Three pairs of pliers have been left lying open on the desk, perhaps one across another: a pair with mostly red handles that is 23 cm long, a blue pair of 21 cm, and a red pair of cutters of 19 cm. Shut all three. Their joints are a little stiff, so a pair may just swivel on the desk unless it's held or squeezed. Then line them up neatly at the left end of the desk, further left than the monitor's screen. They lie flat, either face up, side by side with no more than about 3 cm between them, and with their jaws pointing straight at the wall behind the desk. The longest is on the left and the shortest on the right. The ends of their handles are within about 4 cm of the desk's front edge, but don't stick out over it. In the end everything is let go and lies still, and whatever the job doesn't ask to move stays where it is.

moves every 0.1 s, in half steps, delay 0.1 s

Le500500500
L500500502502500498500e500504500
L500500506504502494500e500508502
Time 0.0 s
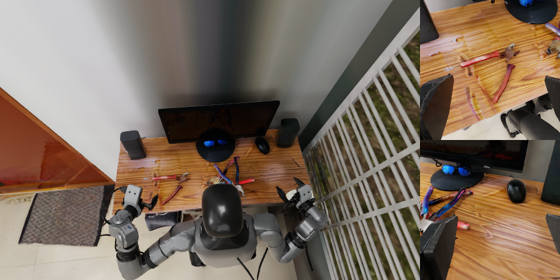C562 R574737325457527586590502544080e566746258 L437723311528560575595493470080e433718246

L499500508507502490500e500514504
L497500512509504489500e500516506
L497502514511502487500e501520508
L495504518511504487500e501524510
L497506522513504483500e501528512
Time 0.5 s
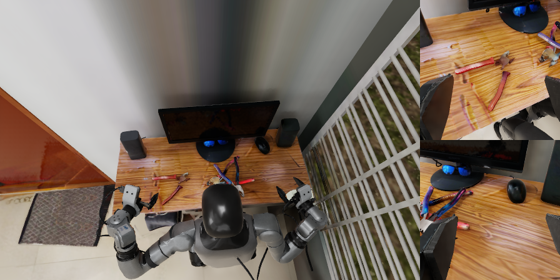C562 R574737325457527586590502544080e566746258 L437723313534553578594486468080e433721247

L496508526513506481500e501530516
L500510528515508479500e503536518
L504512532515510479500e502538524
L508516537518512477500e504540526
L511518541518516477500e506540532
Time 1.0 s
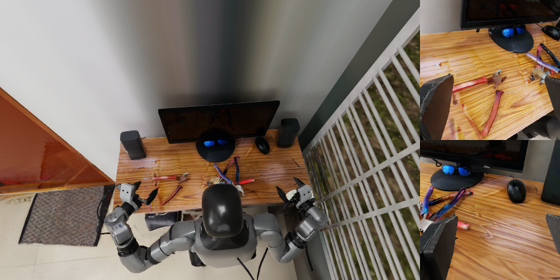C562 R574737325457527586590502544080e566746258 L437724320547534582588474460080e434730252

L519520545518518477500e506540536
L527522550518520477500e507540545
L539524555516524477500e509540549
L548522557517528479500e510536555
L562520560517532483500e512534561
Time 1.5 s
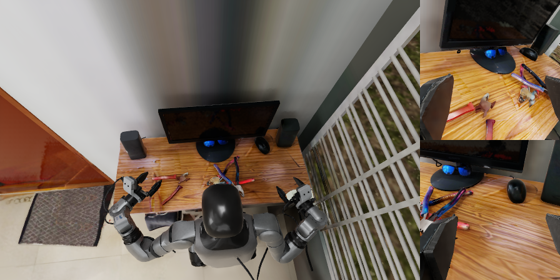C562 R574737325457527586590502544080e566746258 L442728331563511577574463444080e436739262

L574518561517536485500e516532565
L588516560517540487500e519526571
L602512559519542491500e521522574
L617508554520546495500e525516576
L629500547522550499500e527508580
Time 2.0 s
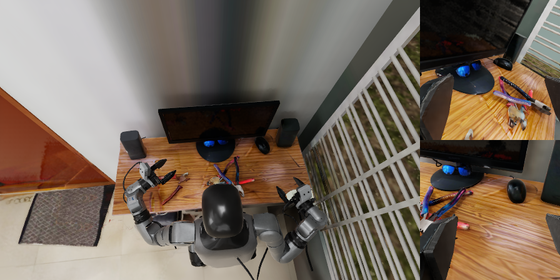C562 R574737325457527586590502544080e566746258 L460732345582493557552464422080e441745277

L638498535522554503500e531502582
L647494524524556508500e533494582
L652494512527558514500e537488581
L652492498531558520500e539480579
L651496484532560524500e541474577
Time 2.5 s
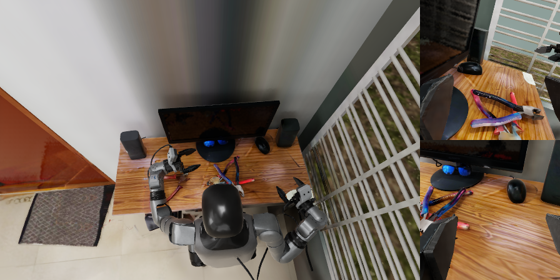C562 R574737325457527586590502544080e566746258 L488731351596489524521477405080e447744293

L646498470534560528500e543468573
L639504459536560532500e546462569
L628510450540560535500e546456565
L612518445542560539500e546450559
L596526444543558541500e547448553
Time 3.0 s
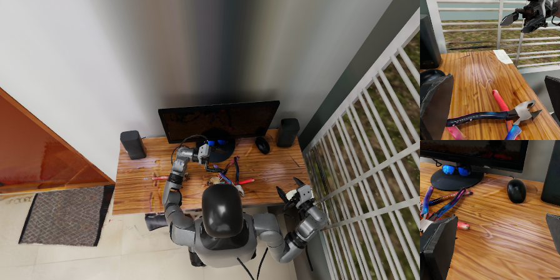C562 R574737325457527586590502544080e566746258 L517733345598510481481500402080e457738308

L580532445545556543500e547446547
L562538448547554543500e546444539
L545540455547552545500e544444533
L528542464545550545500e544444529
L516542475545546545500e543444523
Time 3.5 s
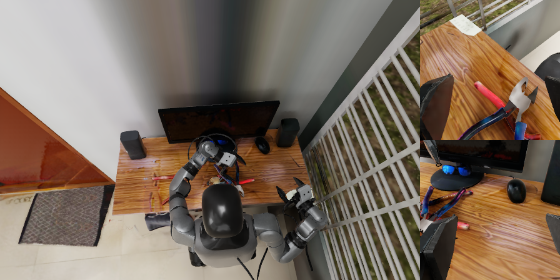C562 R574737325457527586590502544080e566746258 L531742334574549454442514420080e466727317

L503538484545542545500e539446517
L492534493543540543500e535448512
L486528501541536541500e534452508
L481522509538532539500e532454506
L479516515536528536500e530458504
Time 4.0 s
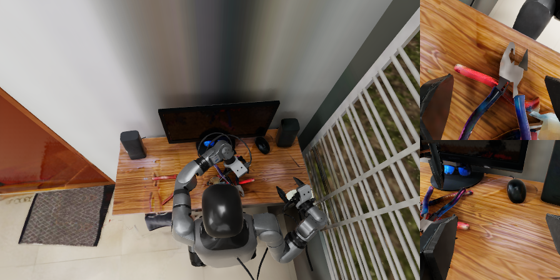C562 R574737325457527586590502544080e566746258 L530751331539581456418510444080e474717321

L479508519534526534500e526460502
L479504519530522530500e522466499
L481498521526518526500e518470499
L485494519521514519500e514474499
L489490515517512513500e512478499
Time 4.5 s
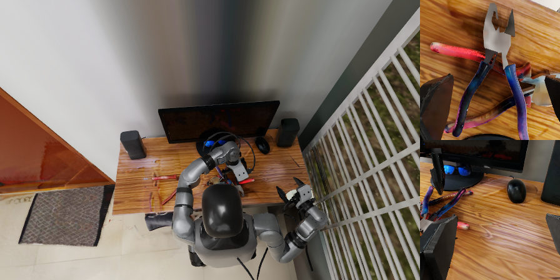C562 R574737325457527586590502544080e566746258 L525755335513594470409500458080e479711321

L495488512513508509500e506482498
L500488506510506505500e504486498
L504486506508504501500
L504486504506504500500
L506484504506504498500
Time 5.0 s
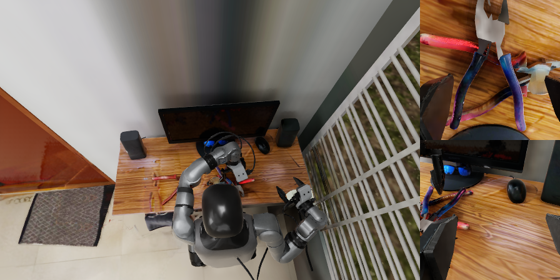C562 R574737325457527586590502544080e566746258 L524756336507596473408496461080e480709321

L506484504506504498500
L506484504506504498500
L504484504506502500500
L506484504506502500500
L506484504506502498500
L506484506506502498500
L506484504506504498500
L504486504506504500500
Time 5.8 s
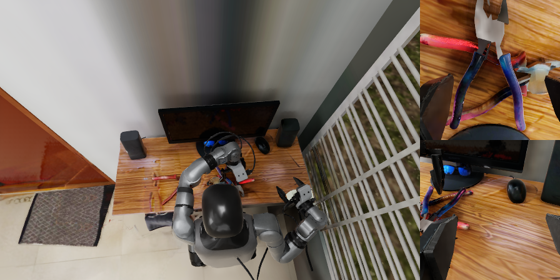C562 R574737325457527586590502544080e566746258 L523756336507596473408496461080e480710321

L506484504506504498500
L506484504506504498500
L508500505506504498500
L510516503506502498500
L512534503
L512542503
L510538505504504498500e516504497
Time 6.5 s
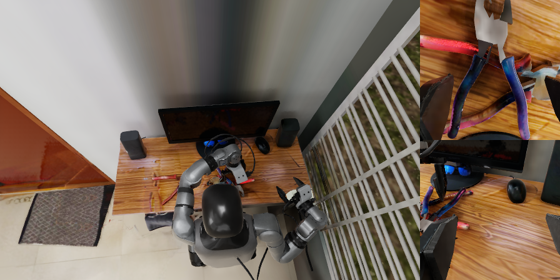C562 R574737325457527586590502544080e566746258 L524761335507596474408496461080e481711321

L506532506506504498500e514498497
L506522502
L508514501
L508510501
L508506503
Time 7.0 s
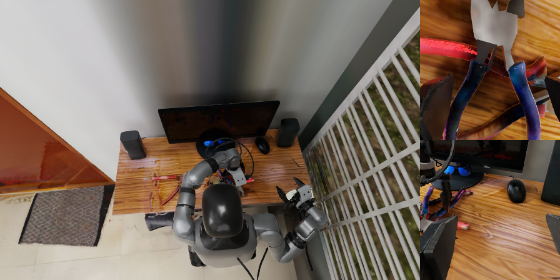C562 R574737325457527586590502544080e566746258 L524770336507597475408497462080e482714320

L508498505
L506494504
L504490504504502498460
L506490504504504500460
L504490504504502500460
